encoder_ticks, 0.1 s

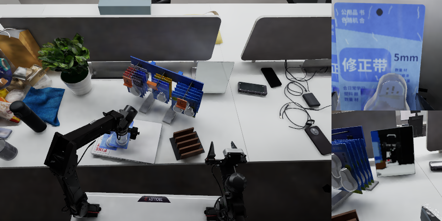R joints 5 2 2 3 0 6, 247 -287 189, 100 7 1, 7 -99 -12, 88. L joints -28 103 73 -48 -20 -19, 349 177 59, 27 20 -94, -9 -97 -23, 79. Camera -103 -48 987, 54 0 -84, 3 -100 1
2101,2068,2068,2082,2046,2121,88,1726,3220,2882,1498,1824,1831,79

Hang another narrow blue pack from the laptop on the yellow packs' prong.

2101,2068,2068,2082,2046,2121,88,1730,3231,2871,1524,1834,1838,80
